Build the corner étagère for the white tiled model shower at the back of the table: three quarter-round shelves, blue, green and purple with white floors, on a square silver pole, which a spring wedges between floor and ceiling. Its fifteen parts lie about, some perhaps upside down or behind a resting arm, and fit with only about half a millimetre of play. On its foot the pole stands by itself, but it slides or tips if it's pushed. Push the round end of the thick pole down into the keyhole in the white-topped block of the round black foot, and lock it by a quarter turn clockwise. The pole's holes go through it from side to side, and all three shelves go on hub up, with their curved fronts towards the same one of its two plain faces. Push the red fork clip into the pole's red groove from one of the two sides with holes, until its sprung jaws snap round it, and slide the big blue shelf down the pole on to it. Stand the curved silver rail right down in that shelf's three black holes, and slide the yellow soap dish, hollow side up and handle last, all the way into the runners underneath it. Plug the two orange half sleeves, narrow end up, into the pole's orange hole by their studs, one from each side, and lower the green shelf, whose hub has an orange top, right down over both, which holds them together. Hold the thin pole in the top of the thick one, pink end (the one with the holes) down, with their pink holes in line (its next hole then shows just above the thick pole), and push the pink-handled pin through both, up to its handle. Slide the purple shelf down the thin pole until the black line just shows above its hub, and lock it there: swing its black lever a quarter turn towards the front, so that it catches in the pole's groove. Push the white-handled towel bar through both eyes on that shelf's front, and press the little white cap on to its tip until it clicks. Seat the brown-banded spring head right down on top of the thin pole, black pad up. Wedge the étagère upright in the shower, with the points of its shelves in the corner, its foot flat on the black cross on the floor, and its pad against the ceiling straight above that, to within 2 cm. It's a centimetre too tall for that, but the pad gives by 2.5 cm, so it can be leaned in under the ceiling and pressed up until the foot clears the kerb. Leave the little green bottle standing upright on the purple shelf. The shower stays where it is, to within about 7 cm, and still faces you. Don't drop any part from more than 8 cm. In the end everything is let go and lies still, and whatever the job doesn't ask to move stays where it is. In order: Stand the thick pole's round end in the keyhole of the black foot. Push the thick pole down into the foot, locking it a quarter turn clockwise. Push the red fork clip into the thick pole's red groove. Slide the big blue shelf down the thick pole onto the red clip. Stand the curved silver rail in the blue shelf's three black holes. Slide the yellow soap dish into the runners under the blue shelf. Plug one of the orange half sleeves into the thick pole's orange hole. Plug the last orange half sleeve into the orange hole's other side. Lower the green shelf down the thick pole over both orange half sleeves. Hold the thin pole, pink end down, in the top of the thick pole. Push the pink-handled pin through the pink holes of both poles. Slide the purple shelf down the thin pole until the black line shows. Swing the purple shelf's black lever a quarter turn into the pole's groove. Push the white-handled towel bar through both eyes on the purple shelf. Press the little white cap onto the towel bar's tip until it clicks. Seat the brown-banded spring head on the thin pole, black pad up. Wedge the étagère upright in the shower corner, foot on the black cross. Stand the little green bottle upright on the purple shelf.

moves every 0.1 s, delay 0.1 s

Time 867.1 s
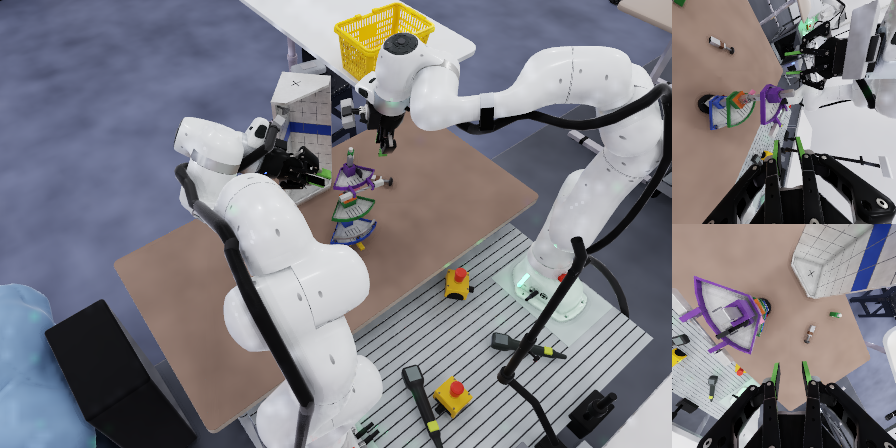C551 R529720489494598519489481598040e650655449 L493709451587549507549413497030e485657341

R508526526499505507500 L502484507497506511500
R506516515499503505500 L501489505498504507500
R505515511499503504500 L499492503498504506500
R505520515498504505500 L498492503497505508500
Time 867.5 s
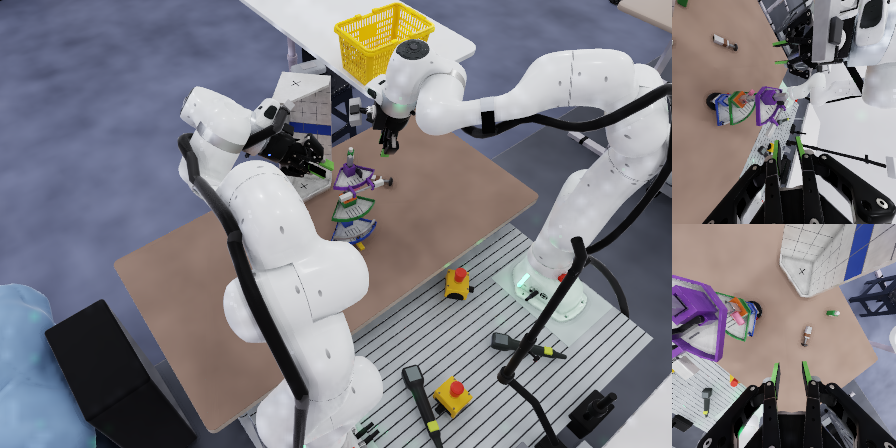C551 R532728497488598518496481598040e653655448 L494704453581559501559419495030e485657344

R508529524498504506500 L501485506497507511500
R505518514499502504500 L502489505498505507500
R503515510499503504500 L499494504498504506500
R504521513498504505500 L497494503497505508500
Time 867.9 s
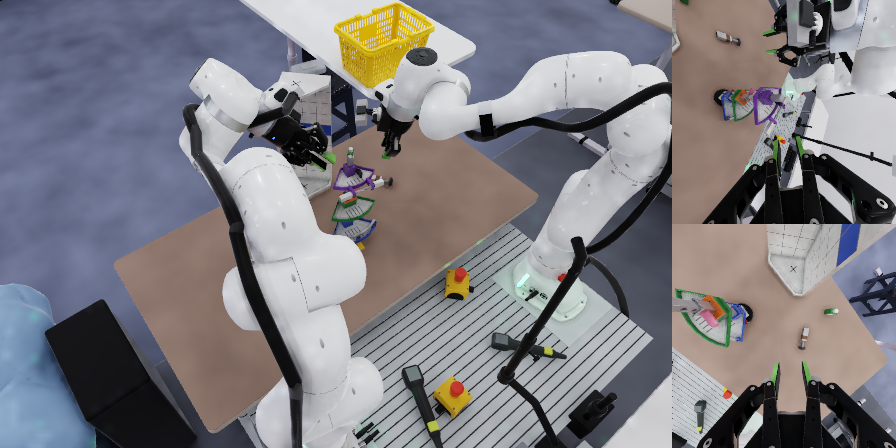C551 R534737505482597517503483598040e654655449 L495699455573567493567426493030e484659349

R507531521498504506500 L500489504497506511500
R503520513499502504500 L500493504498504507500
R501517509499502503500 L498498502498504507500
R502522513498504504500 L497499500497505509500
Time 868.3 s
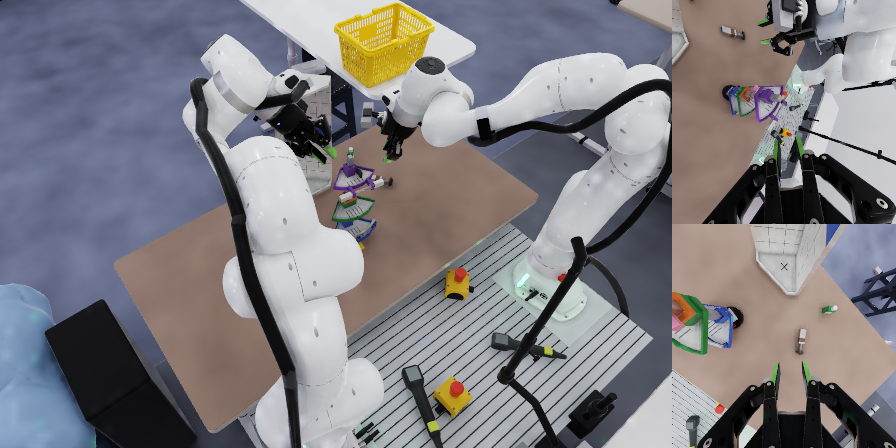C551 R536746511477596517508485599040e654655450 L495696456564575486575434490030e483660354

R504532520498505506500 L500495502497507511500
R502521512499502504500 L500496502498504507500
R501518508498502504500 L497500501
R501522511497504505500 L497501500
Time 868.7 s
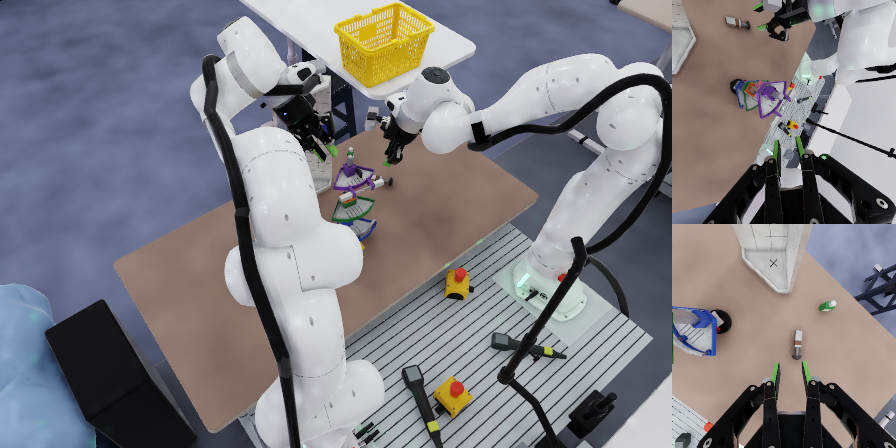C551 R538756517472595516514488598040e651655453 L495695456555581481580442487030e482662358

R503534517497505506500 L498501499
R501523511499503504500
R498518506498503505500
R499518506497504506500
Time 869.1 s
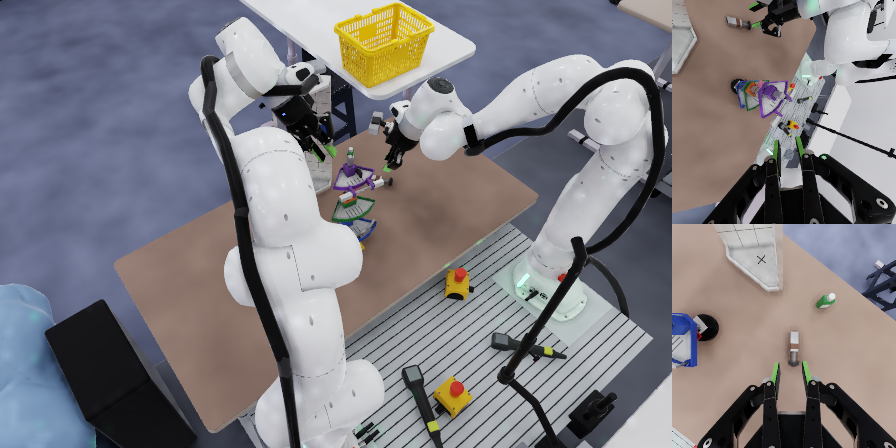C551 R539767522466593515521492597040e647656457 L495695456555581481580442487030e482662358

R500525509497503505500
R498521507498503504500
R497512504498502504500
R498509502499502503500
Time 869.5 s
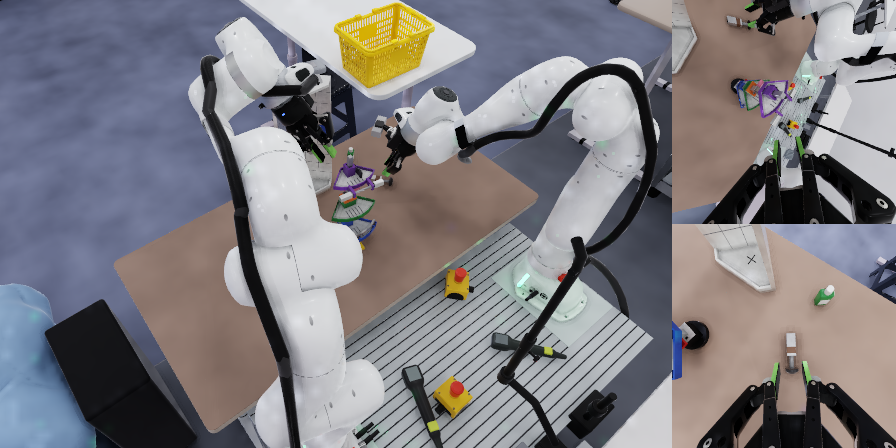C551 R539775526461591514526497597040e643656460 L495695456555581481581442487030e482662358

R498509501499501502500
R496508500499501502500
R497508501
R498507501499501501500
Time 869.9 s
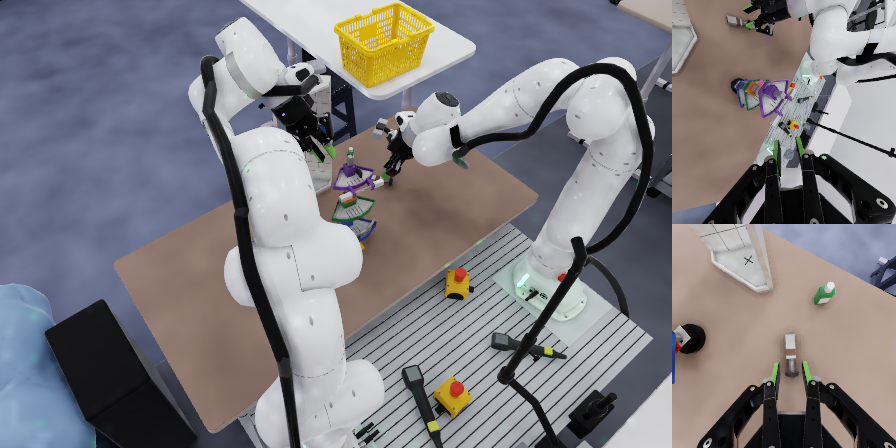C551 R539779526459590513528498596040e640657461 L495695456555581481581442487030e482662358

R497507500
R496506500499501502500
R497504501
R497501500
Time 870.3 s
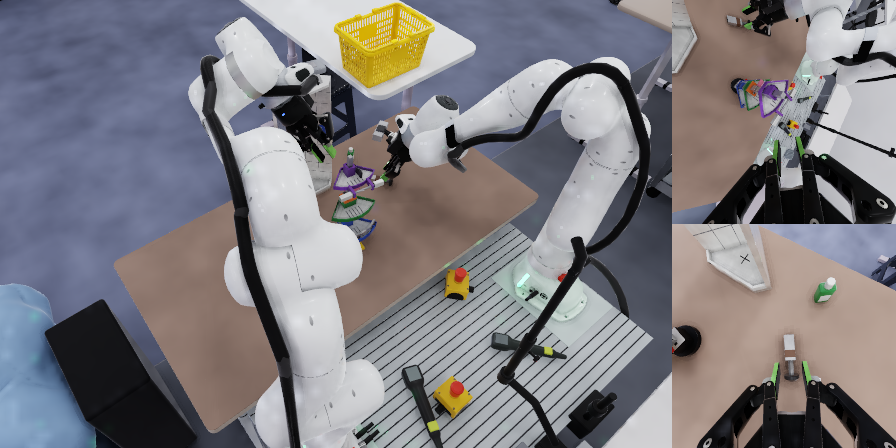C551 R538782526457590513529500596040e638658462 L495695456555581481581442487030e482662358

R498499499
R498499499
hold
hold
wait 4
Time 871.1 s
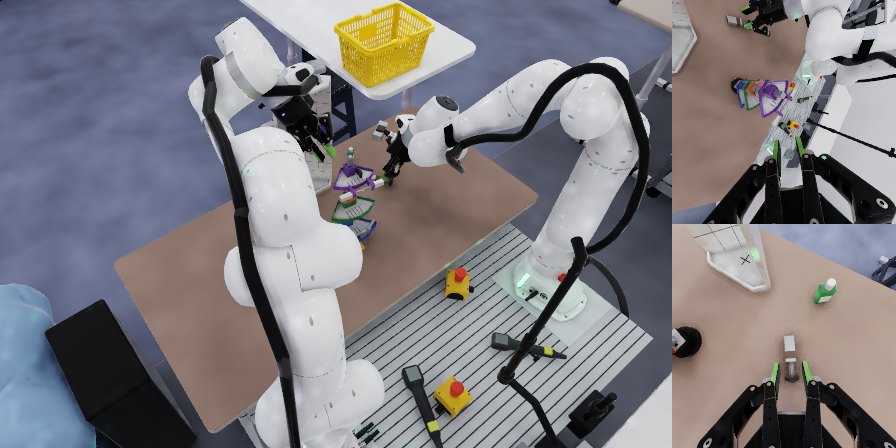C551 R538781526457589513529500596040e638658463 L495695456555581481581442487030e482662358

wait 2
R497505501
R495511502
R494513502
R494511502
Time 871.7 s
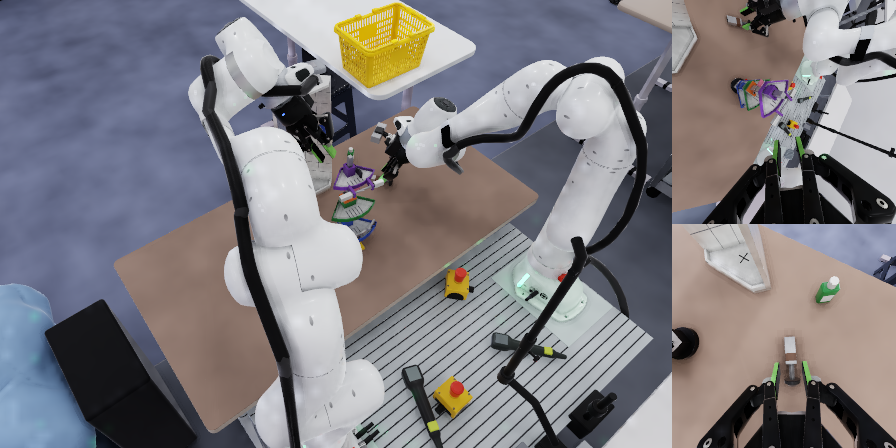C551 R536785527458590513529500596040e635659464 L495695456555581481581442487030e482662358

R495506501
R497503501
R498504501
R498506501
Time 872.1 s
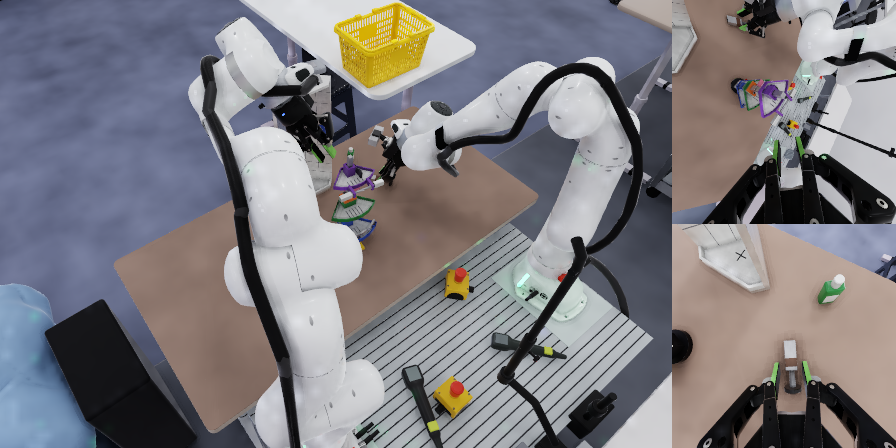C551 R535787527458590513529500596040e632660466 L495695456555581481581442487030e482662358

R496508502500499500500
R496507502
R498503502500500500460
R500500501500500500460
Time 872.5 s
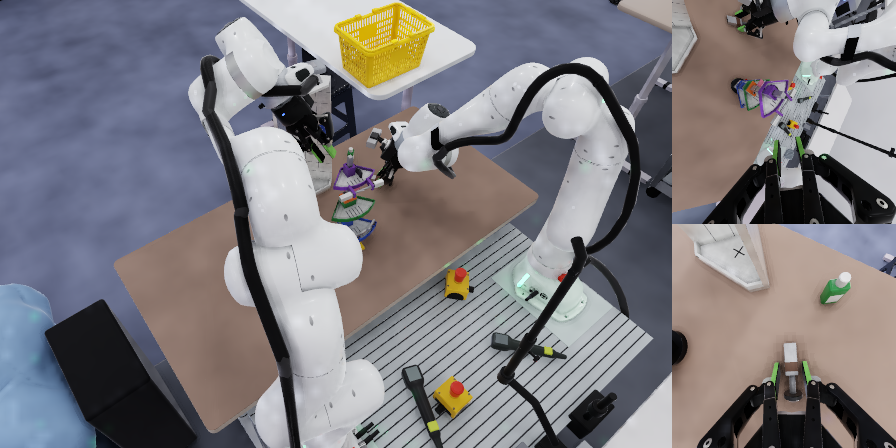C551 R534789527458590512528500596037e630661467 L495695456555581481581442487030e482662358

R500500501501500500463
R500500501500500500473
R501500500500500500479
R501500500500500500479
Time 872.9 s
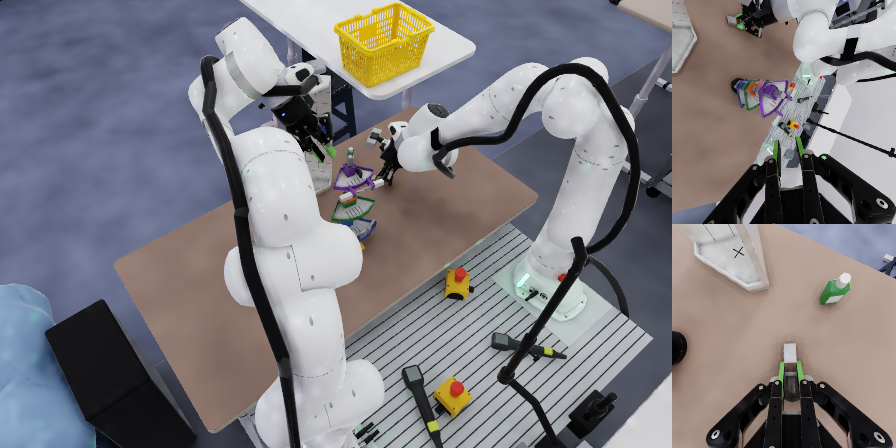C551 R534789527458590512528500596020e631660466 L495695456555581481581442487030e482662358

R501500500500500500479
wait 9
R500487500
R500474500499501501490
R500469498494507503490
R500477496490513505490
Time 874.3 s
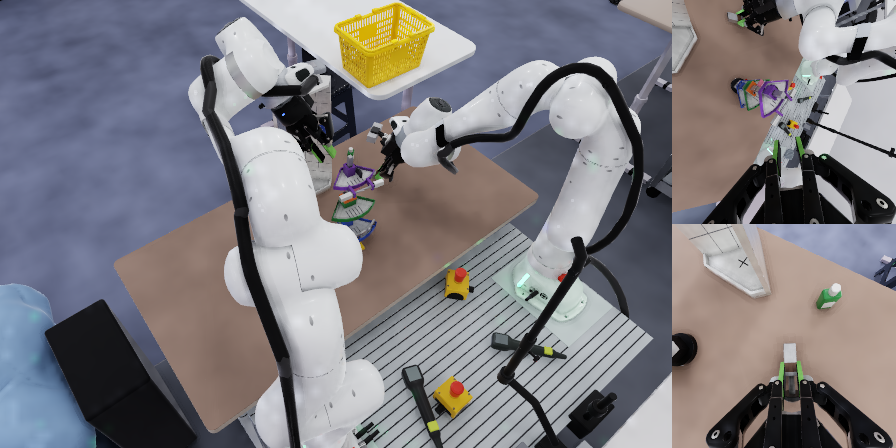C551 R534780527456589511533504594020e635659464 L495695456555581481581442487030e482662358

R497481495489514505490
R495476493488513505490
R494469490488513505490
R495468490488513505490
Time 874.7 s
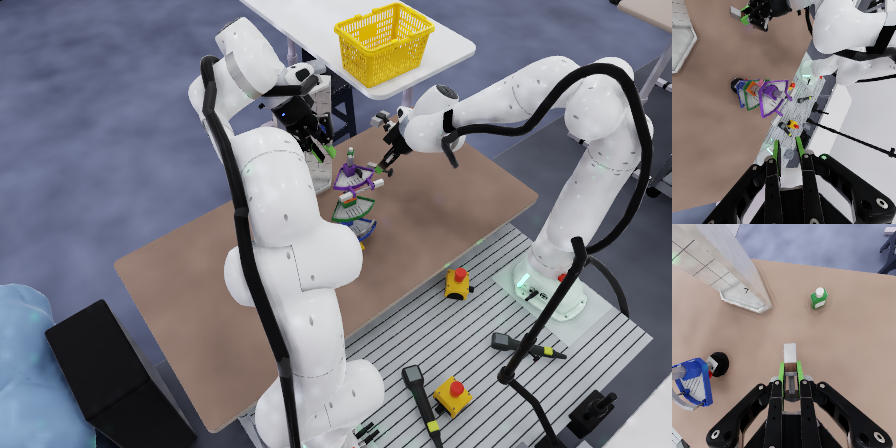C551 R533770524451587505551524583020e642657460 L495695456555581481581442487030e482662358

R494469487488513504490
R492468486487513504490
R491465485487513504490
R492465484487512503490
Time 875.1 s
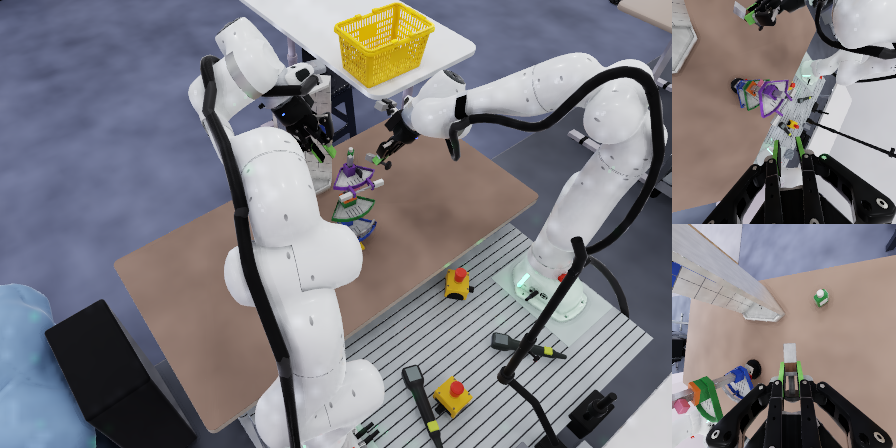C551 R530757518446584499564541565020e649655455 L495695456555581481581442487030e482662358

R492464482487512503490
R491463482486513503490
R491463481486513503490
R491464481486512502490
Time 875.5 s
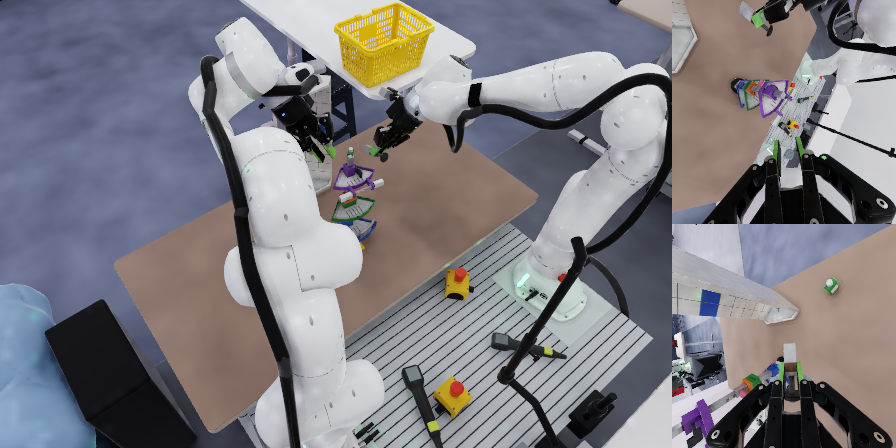C551 R526741510441581493572556542020e655655451 L495695456555581481581442487030e482662358

R490463480486511502490
R490464480486511501490
R490465480486512501490
R490465479485512501490
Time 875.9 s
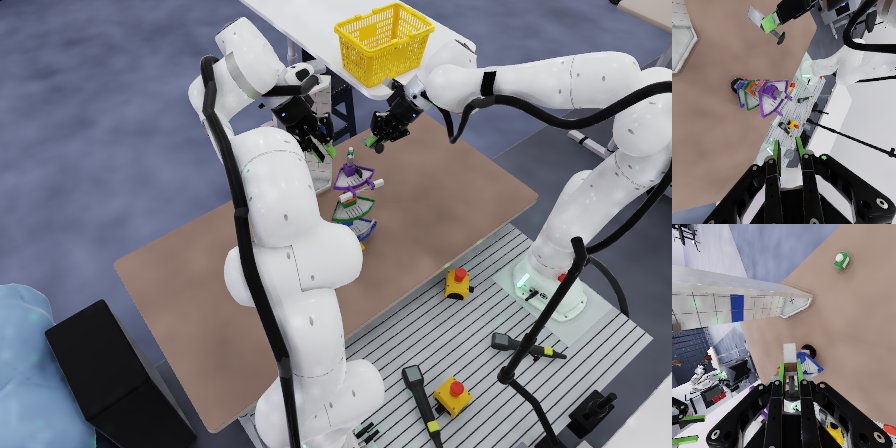C551 R522726502437577487575564516020e660655447 L495695456555581481581442487030e482662358

R490466479485511501490
R490467480485511501490
R489469481485511500490
R490470479485511500490
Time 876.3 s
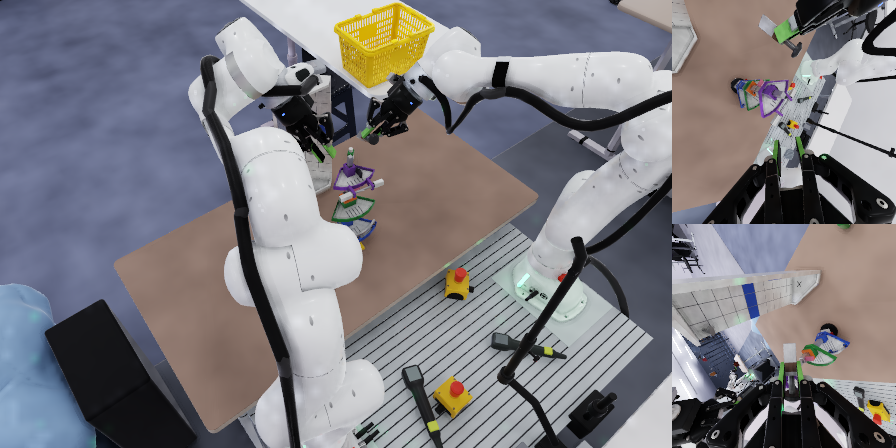C551 R518712493434572481575565488020e662655444 L495695456555581481581442487030e482662358

R490472480485511500490
R491473481485510500490
R491476482484510499490
R491477483484510499490
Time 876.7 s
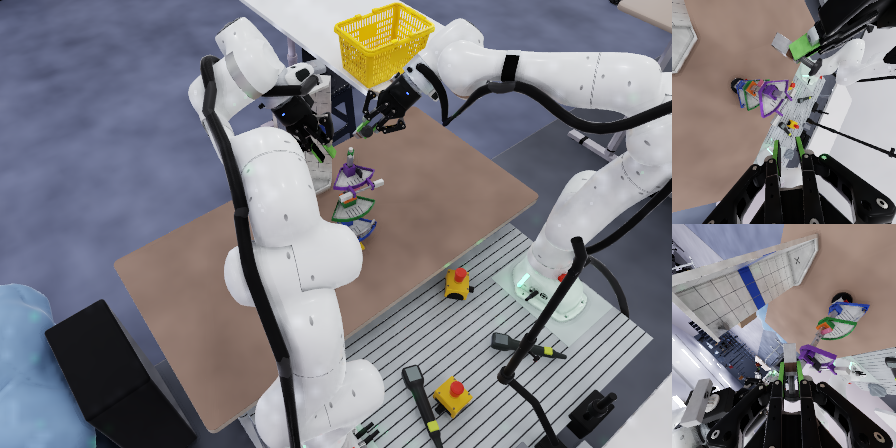C551 R514700484430567475571559461020e663656442 L495695456555581481581442487030e482662358

R491480483484510499490
R492482483484509499490
R492485485484509498490
R493487486484509498490
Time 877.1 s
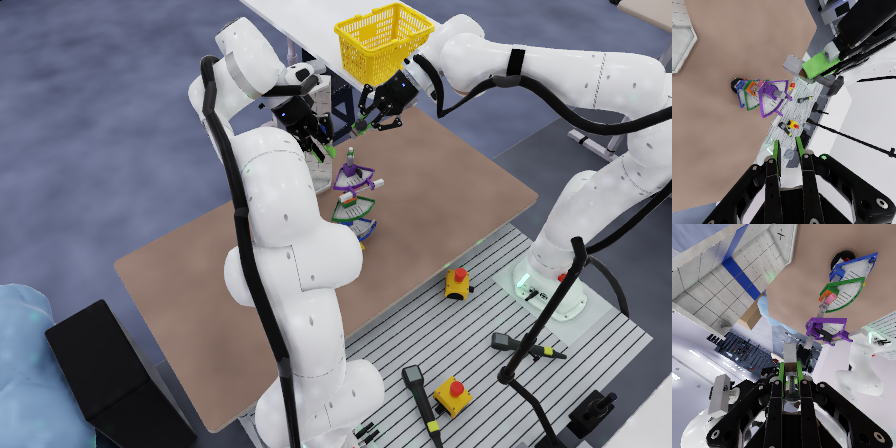C551 R511693477428562470565545439020e663656441 L495695456555581481581442487030e482662358

R493490487484509498490e501500504
R493492489483509498490e501500505
R494497491483508498490
R495501493483508498490
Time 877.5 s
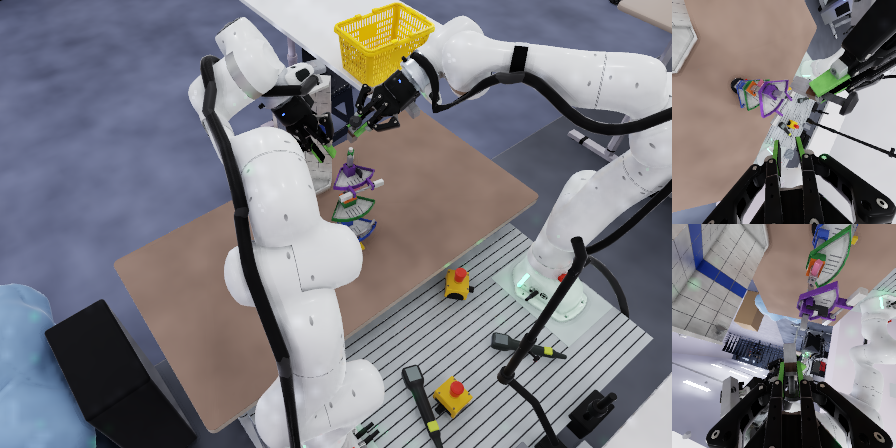C551 R508690471425556464557526422020e664656442 L495695456555581481581442487030e482662358

R496506495483508497490
R497508496484507497490
R498508499490504498490
R498507501496502500490
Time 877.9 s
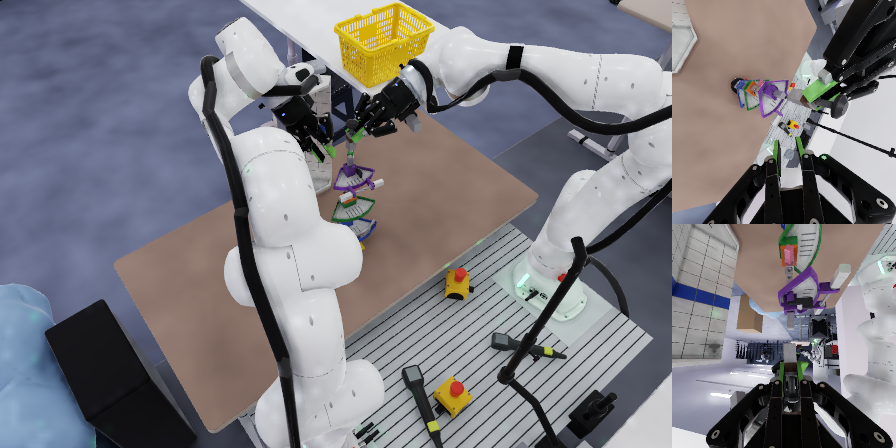C551 R507693470424551460550506413020e663656442 L495695456555581481581442487030e482662358

R498506500
R499507500499501500490
R499507501
R499505501498501500490
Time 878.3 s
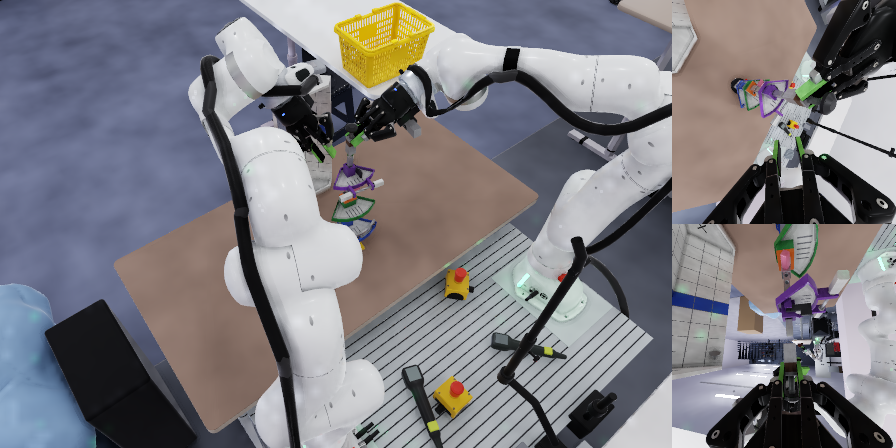C551 R507696470424551460549504413020e663656443 L495695456555581481581442487030e482662358

R498503500
hold
hold
hold
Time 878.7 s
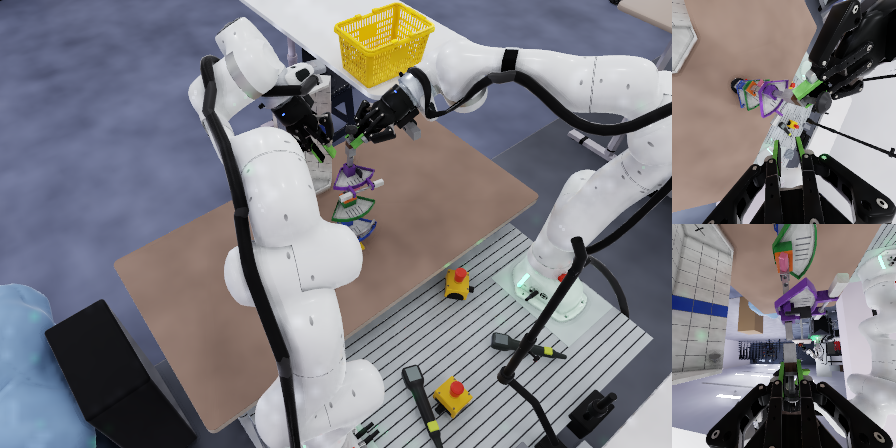C551 R507697470423550460548503412020e663656443 L495695456555581481581442487030e482662358

hold
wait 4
R501502500501500500490
R502504499502500501490
R502506499
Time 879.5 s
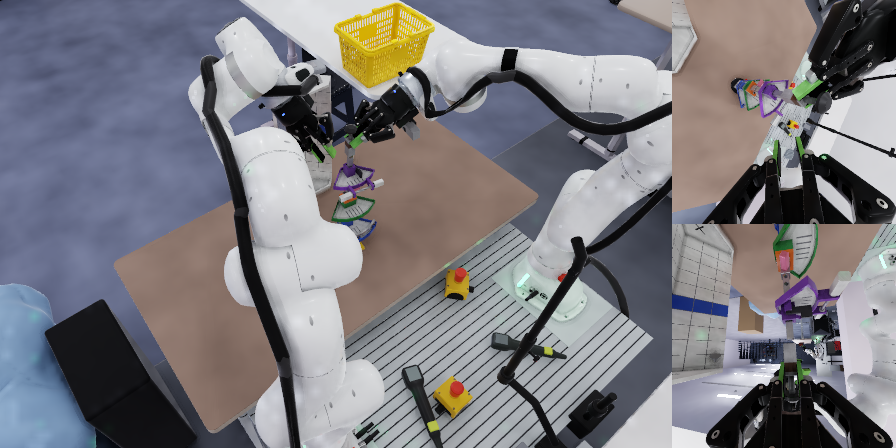C551 R507697470423550460548504413020e663655443 L495695456555581481581442487030e482662358

R502506499
R501505500
R501505500
R500503500
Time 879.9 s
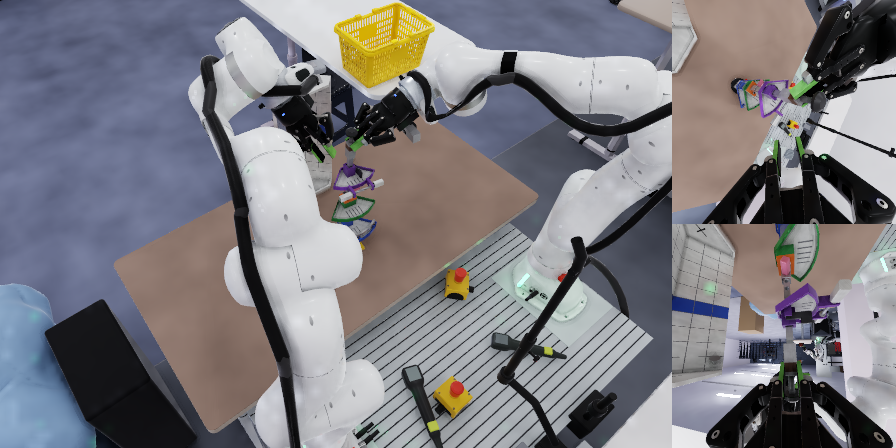C551 R507699470423550460548505412020e663656443 L495695456555581481581442487030e482662358

hold
hold
hold
R500504500
R500507500
